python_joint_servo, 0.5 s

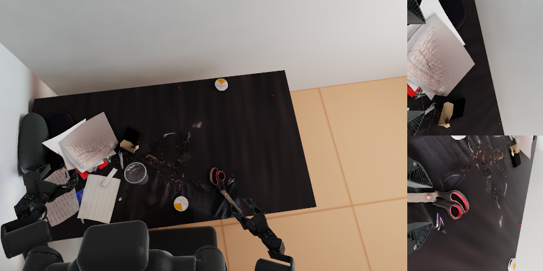R joints 55 -13 -36 -117 -13 -2 54, 228 -364 88, 71 47 -53, 56 -83 1, 50. L joints 23 12 27 -154 -5 72 -47, 373 322 209, 78 -23 -58, -28 -96 0, 108. Camera 117 -212 1386, 30 -1 -95, -3 -100 0
right.servo_j([0.963, -0.221, -0.633, -2.050, -0.225, -0.028, 0.942])
right.gripper.move(0.050)
left.servo_j([0.397, 0.214, 0.476, -2.689, -0.091, 1.248, -0.825])
left.gripper.move(0.108)

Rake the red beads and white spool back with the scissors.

right.servo_j([0.989, -0.292, -0.581, -1.863, -0.255, -0.229, 0.956])
